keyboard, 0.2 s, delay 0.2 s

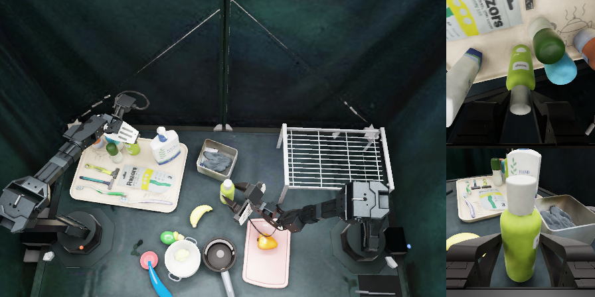R 37 1224 435, -81 22 55, 56 -1 83, 45. L -311 1170 619, 16 93 34, -91 1 42, 26. Camera 1304, 1 90 44, 100 -1 0

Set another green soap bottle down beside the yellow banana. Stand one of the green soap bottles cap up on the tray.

R> f1 x9 L> x6
